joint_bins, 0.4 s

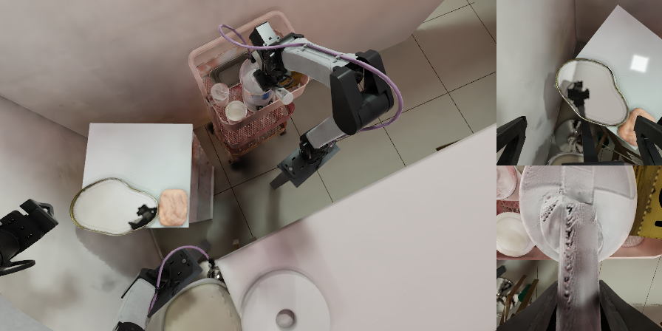R joints -7 85 49 -43 6 1, 273 -359 188, 18 -12 -98, -15 -98 10, 29. L joints 12 74 90 -80 7 12, 272 348 422, 45 -3 -89, -3 -100 1, 89. Camera 2 -3 969, 12 -14 -98, -65 -76 3

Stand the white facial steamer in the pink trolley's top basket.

129 128 129 128 129 128 0 128 128 128 128 128 128 255
